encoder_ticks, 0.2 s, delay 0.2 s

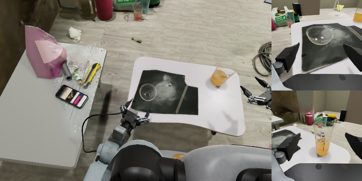R joints -80 51 40 101 35 3 -39, 480 -256 181, 78 61 -12, 62 -79 0, 92. L joints 102 -67 -32 -108 -17 -13 13, 360 210 54, 91 -34 -25, -35 -94 0, 92. Camera -34 232 923, 47 1 -88, 12 -99 5
1136,2633,2499,3193,2448,2081,1606,92,3208,1288,1688,819,1855,1900,2198,92

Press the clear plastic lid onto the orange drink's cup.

1258,2591,2453,3041,2490,2126,1457,92,3208,1288,1689,819,1855,1900,2197,92
